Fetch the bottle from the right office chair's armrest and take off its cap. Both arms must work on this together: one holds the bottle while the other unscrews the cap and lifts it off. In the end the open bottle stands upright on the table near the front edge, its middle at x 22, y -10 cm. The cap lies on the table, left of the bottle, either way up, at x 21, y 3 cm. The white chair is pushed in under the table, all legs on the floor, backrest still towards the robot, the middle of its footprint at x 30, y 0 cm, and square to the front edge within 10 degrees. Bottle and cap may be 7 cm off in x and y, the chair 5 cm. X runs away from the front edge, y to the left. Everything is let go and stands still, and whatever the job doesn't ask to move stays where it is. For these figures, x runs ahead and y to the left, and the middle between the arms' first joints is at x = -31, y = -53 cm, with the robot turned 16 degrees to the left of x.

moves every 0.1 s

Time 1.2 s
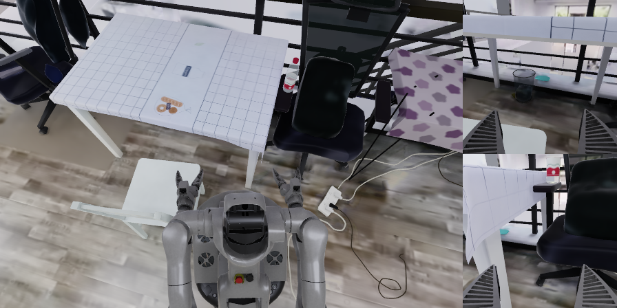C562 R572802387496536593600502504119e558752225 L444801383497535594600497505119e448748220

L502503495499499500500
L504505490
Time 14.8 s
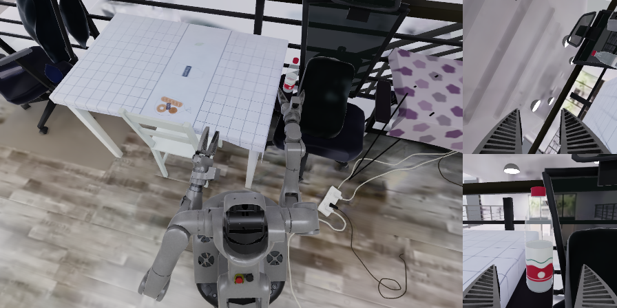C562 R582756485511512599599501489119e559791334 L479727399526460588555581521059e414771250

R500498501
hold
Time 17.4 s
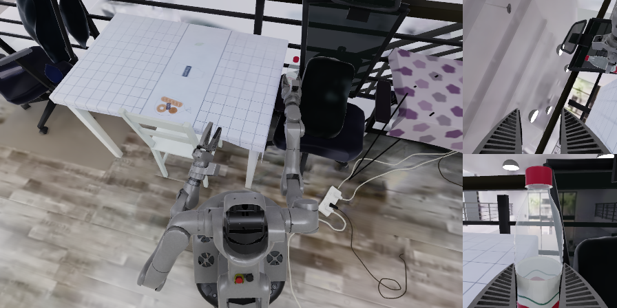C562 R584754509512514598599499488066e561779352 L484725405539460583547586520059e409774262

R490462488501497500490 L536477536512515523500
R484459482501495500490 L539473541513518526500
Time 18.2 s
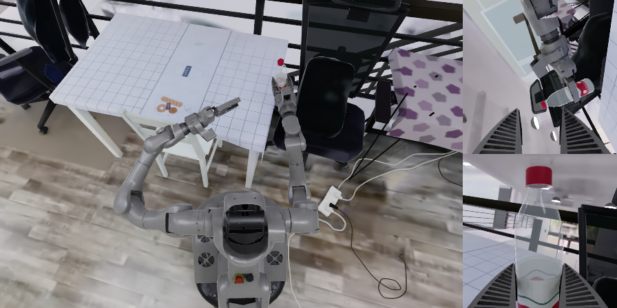C562 R561734484492501600597478508066e572788339 L508714427588495547484591539059e387742322

R463507455509490481490 L501481502517507531500
R463508455508490481490 L500479502517507530500
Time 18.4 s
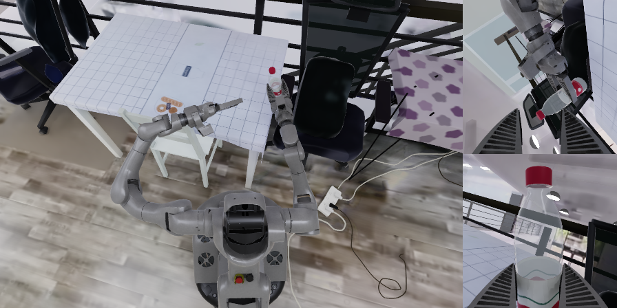C562 R554735475485495599593465512066e579792329 L509714427590511542467581549059e388732330

R463507454508490481490 L500478502517507530500
R461507454509490480490 L502476501518507531500
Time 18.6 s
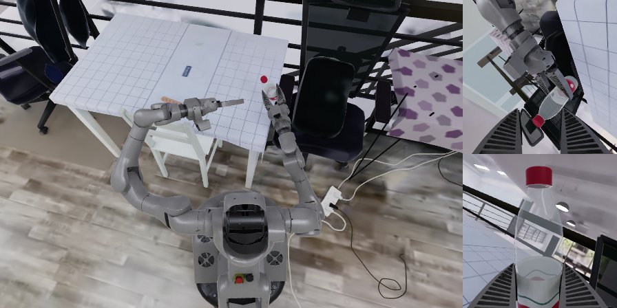C562 R547735466478491597586452515066e587794321 L509713428588528538453567558059e391722339

R464507459508491482490 L503475500518508530500
R467507462506491485490 L504475500517508530500
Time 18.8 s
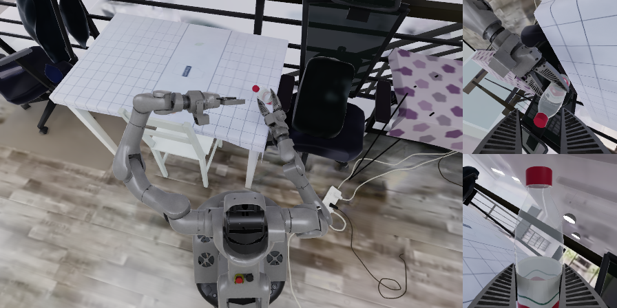C562 R540736458471488595579441517066e593794314 L509712428582544537443549566059e396711346

R477505473504494489490 L504477500516508530500
R485504482503496493490 L506476498516508530500
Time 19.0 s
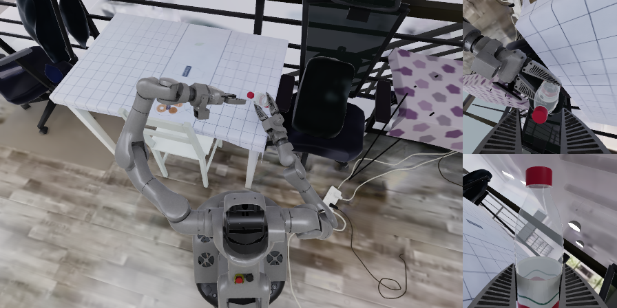C562 R536737453466488593574436519066e597793310 L511712428573558537439530573059e402696351

R492502491501498497490 L506478498515507526500
R497500496 L502472499516507524500e531404463
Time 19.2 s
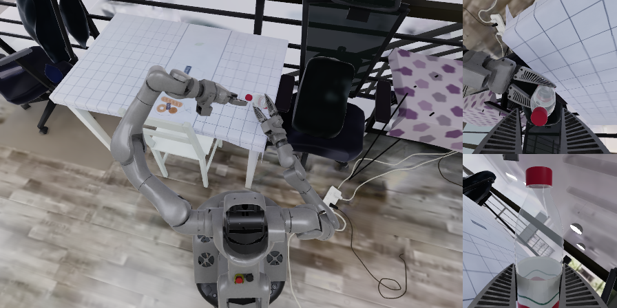C562 R535737452465488593573434519066e598792309 L511712428563568538438514578059e408679347

L502470497513505517500e527432469
L504471498510503510500e521459479
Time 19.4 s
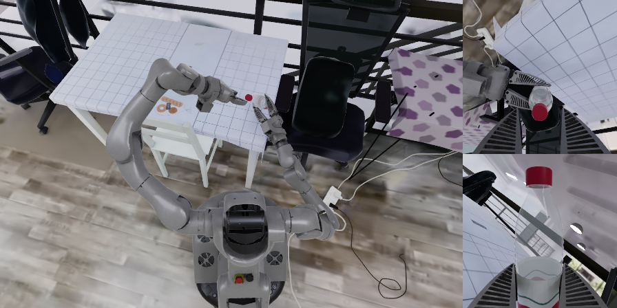C562 R535737452465488593573434519066e598792309 L511708428556572541440501580059e412667342

L504483500505502504500
L504491500
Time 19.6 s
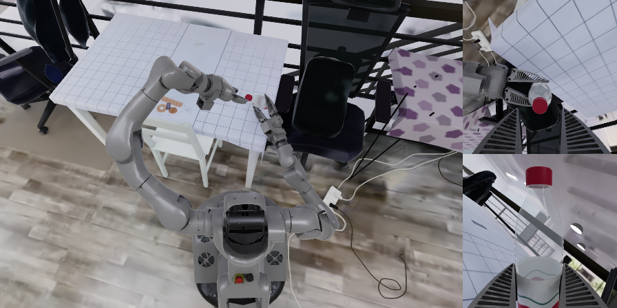C562 R535737452465488593573434519066e598792309 L512706428554573542441497581059e414664341

L502497500
L501498500
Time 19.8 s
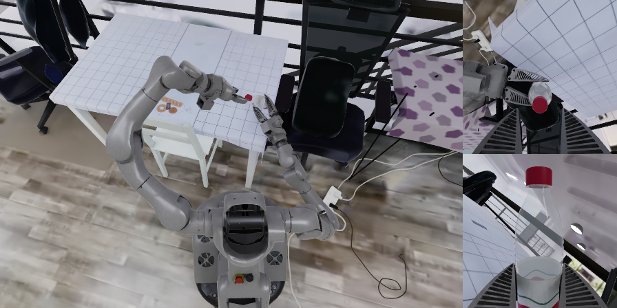C562 R535737452465488593573434519066e598792309 L512705428555572542441497581059e415664341

L501498500
L501498500
L501498500
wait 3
L503503503
L507507505
L513515510500499501491
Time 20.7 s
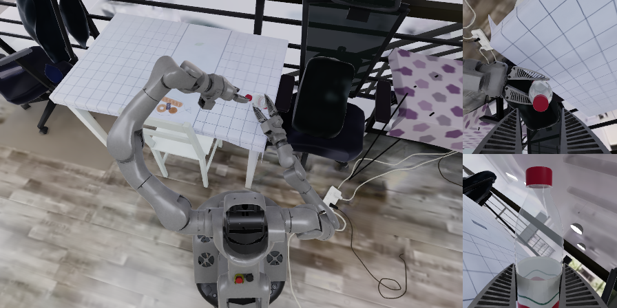C562 R535737451465488593573434519066e598792309 L513707429554572543441497581057e415664342

L517522513500499501491e511493502
L517521510500500500491e510492500
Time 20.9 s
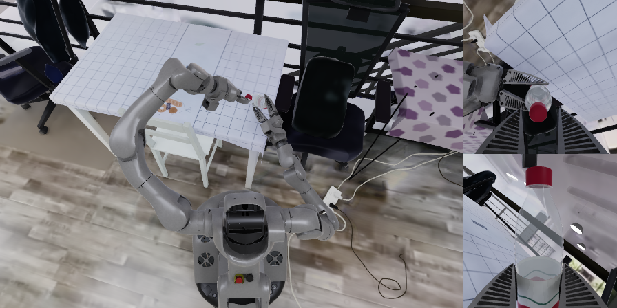C562 R535737451465488593573434519066e598792309 L516712432553573542440497580049e418663343

L516510507
L511507506501500500495
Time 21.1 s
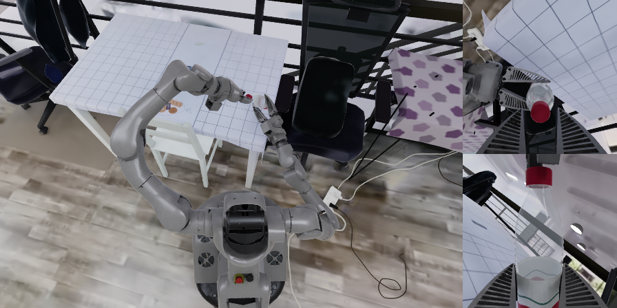C562 R535737452465488593573434519066e598792309 L519714433554573543441496580046e419662343

L506508505
L503506503500500500460
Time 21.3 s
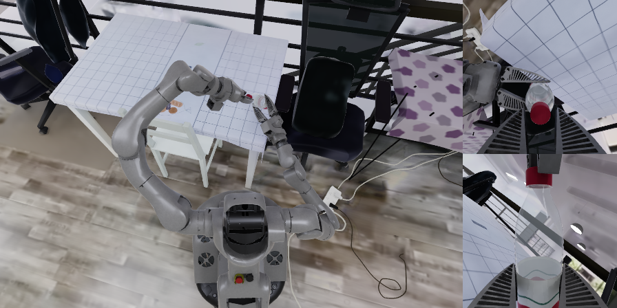C562 R535737452465488593573434519066e598792309 L520715434553573543440496580036e420662343

L502504502500500500460e504492494
L501503501500500500472e504491493
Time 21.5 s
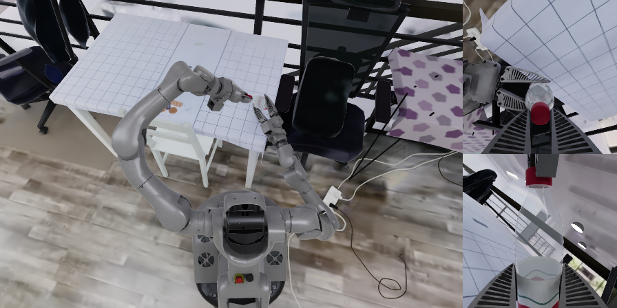C562 R535738452465489593573434520066e599792308 L520716434554573543440497580028e420661342

R499496500 L501498500501500500472
R499496500 L501499500500500500472
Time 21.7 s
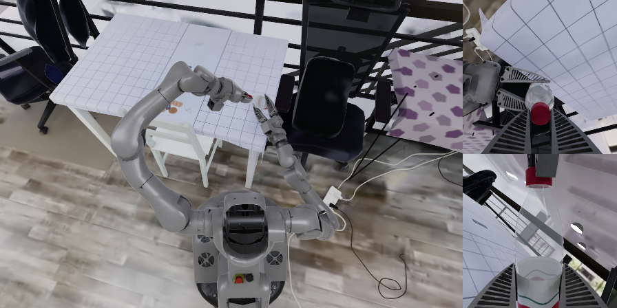C562 R535738452465489593573434519066e599792308 L520715434553573543440496580028e420660342

R499498500
hold
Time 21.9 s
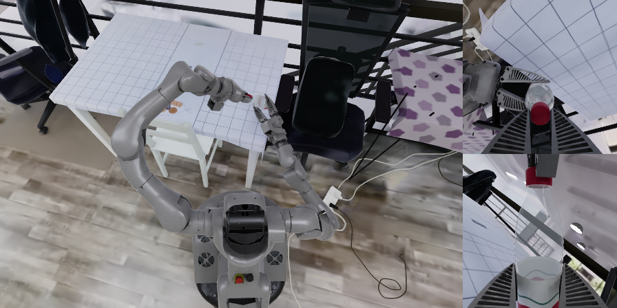C562 R535738452465488593573434519066e599792308 L520715434553573543440496580028e421660342

hold
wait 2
L500502500495494496490
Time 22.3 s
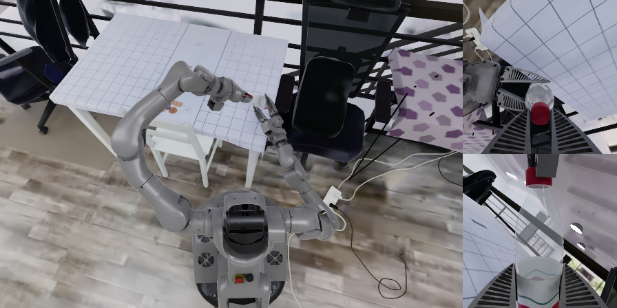C562 R535738452465488593573434519066e599792308 L520715434554573543439498579028e421660342

L499502501490487492490
R498498499 L499501501485480488490
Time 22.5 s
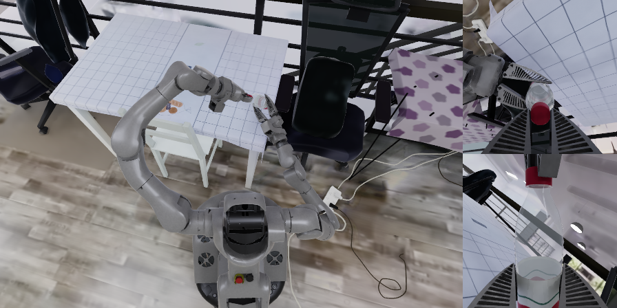C562 R535738452465489593573434519066e599792308 L520716435554572543431509572028e421660341

R498498499 L498500501482475486490
R498497499 L497499502480473485490
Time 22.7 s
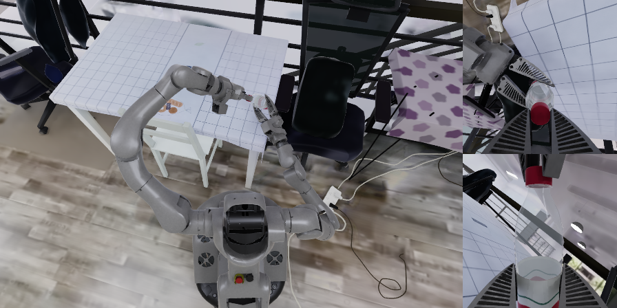C562 R535738452465489593573434519066e599792309 L520716435554572543421527555028e422658340

R498496499 L497498502480473485490
R498497499 L496498502481473485490
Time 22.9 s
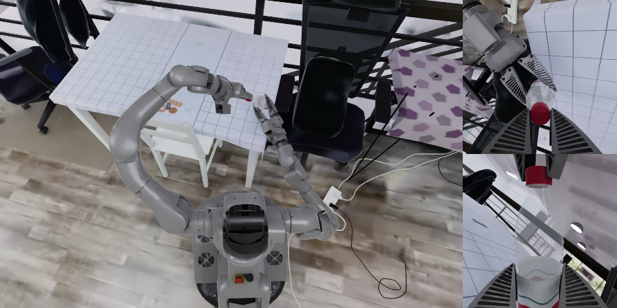C562 R535738452465489593573434519066e599792309 L520715435554572542416543534028e422657338

R499498499 L496499502481472485490
R499498499 L495500501480472485490
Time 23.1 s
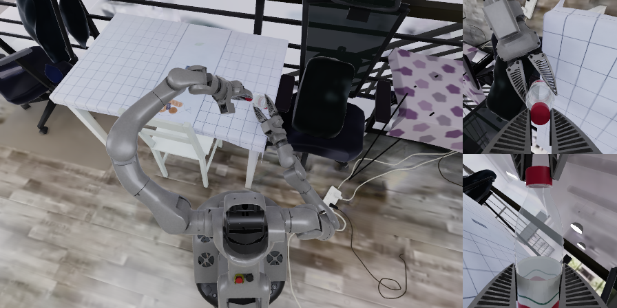C562 R535738452465489593573434519066e599792309 L520715435555572542418556511028e420657336

L495500501480472485490e487504493
L495500501480472484490e486505494
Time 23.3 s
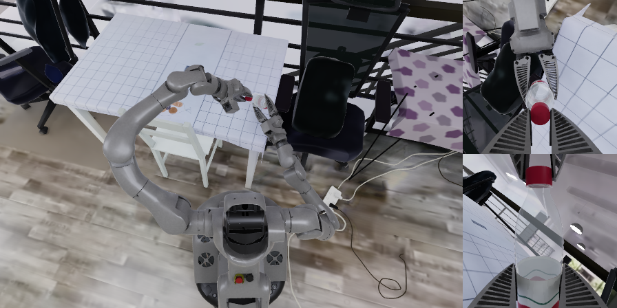C562 R535737452465488593573434519066e598792309 L520714435554572543425565487028e418657335

L494502502480471484490
L494503501479471484490
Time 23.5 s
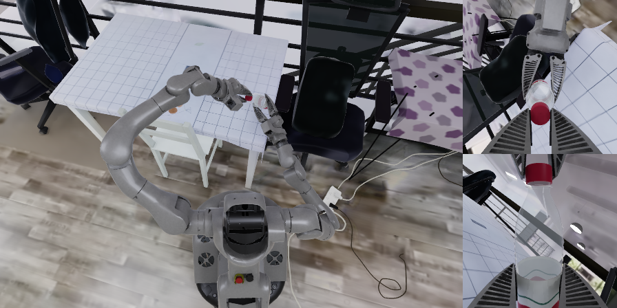C562 R535737452465488593573434519066e598792309 L519714435555572543438570463028e416657333

L494503501479471485490
L494504501480472485490
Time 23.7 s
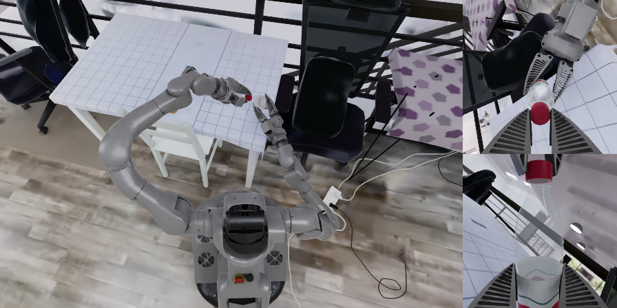C562 R535737452465488593573434519066e598792309 L519714435555571543456569442028e416657332

L495504500480472485490e497501499
L495504500479472485490e498502501
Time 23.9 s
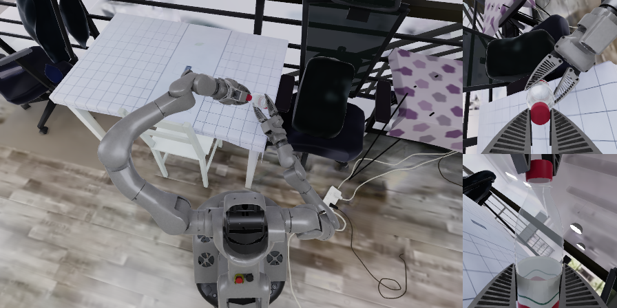C562 R535737452465488593573434519066e598792309 L518714434555571544477563426028e416657331

L494506500478472485490
L495506500479472485490
